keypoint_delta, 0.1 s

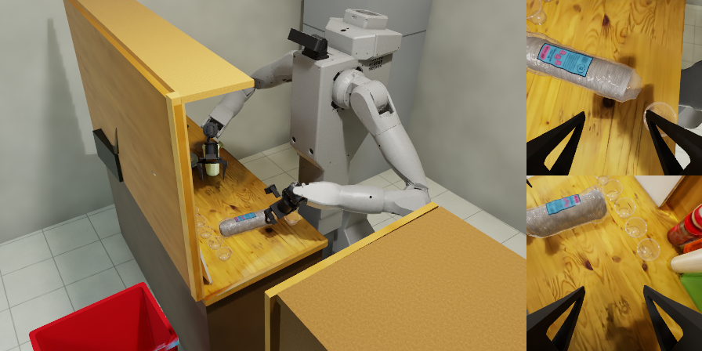R -222 1163 1685, 4 85 -53, -100 0 -8, 89. L 49 1212 1478, -36 85 39, 73 -1 69, 90. Camera 1292, 0 56 83, 100 0 0

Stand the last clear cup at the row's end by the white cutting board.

R500500500505500500496500500 L526499517501503502496501494
